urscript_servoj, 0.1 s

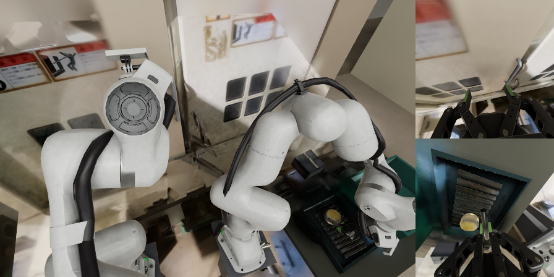R joints -42 32 -67 -137 50 127 7, -133 -651 98, 19 10 -98, -46 89 0, 14. L joints 5 -77 -29 -138 -15 116 -17, 274 20 650, 79 3 -61, 4 -100 -1, 88. Camera -223 -19 1049, 60 -20 -77, -31 -95 0
servoj([-0.7308, 0.5512, -1.1677, -2.3866, 0.8753, 2.2214, 0.1155]) # right
rq_move(213) # right
servoj([0.0827, -1.3447, -0.4994, -2.4020, -0.2570, 2.0223, -0.2954]) # left
rq_move(0) # left

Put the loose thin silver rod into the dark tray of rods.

servoj([-0.8793, 0.6504, -1.0933, -2.2409, 0.9116, 2.1384, 0.1461]) # right
rq_move(255) # right
